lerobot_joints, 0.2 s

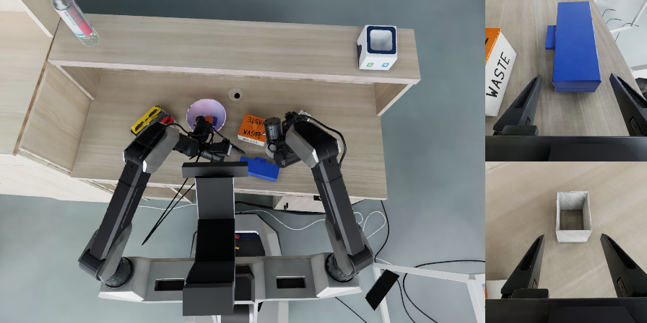R joints 25 140 -61 -52 -56 33, 466 -250 48, 68 -53 -50, -62 -79 0, 66. L joints -29 148 -86 -7 -54 67, 330 -30 37, -24 -87 -42, -96 27 -1, 80. Camera 30 -49 1002, 30 0 -95, -2 -100 -1
{"right_j1.pos": 25.5, "right_j2.pos": 140.1, "right_j3.pos": -61.0, "right_j4.pos": -51.6, "right_j5.pos": -55.5, "right_j6.pos": 32.8, "right_grip.pos": 62, "left_j1.pos": -29.3, "left_j2.pos": 147.8, "left_j3.pos": -86.5, "left_j4.pos": -6.6, "left_j5.pos": -54.2, "left_j6.pos": 67.1, "left_grip.pos": 75}

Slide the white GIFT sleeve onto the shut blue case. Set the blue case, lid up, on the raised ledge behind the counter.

{"right_j1.pos": 23.5, "right_j2.pos": 141.2, "right_j3.pos": -62.9, "right_j4.pos": -51.6, "right_j5.pos": -53.5, "right_j6.pos": 31.7, "right_grip.pos": 63, "left_j1.pos": -30.8, "left_j2.pos": 149.5, "left_j3.pos": -87.4, "left_j4.pos": -8.9, "left_j5.pos": -53.5, "left_j6.pos": 65.1, "left_grip.pos": 76}
